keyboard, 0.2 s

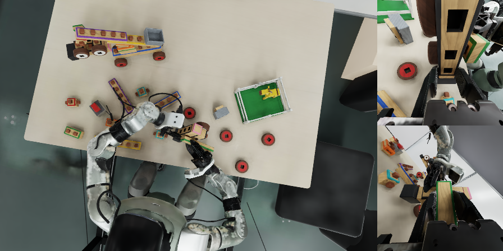R 8 806 -4, -60 -23 77, 47 -87 11, 31. L -23 836 35, 68 64 -37, -26 -27 -93, 31. Camera 935, 0 100 7, 100 0 0

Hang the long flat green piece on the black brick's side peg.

R> d6 f5 w10 e1 x31 L> d2 r2 s8 k1 e2 l1 x31
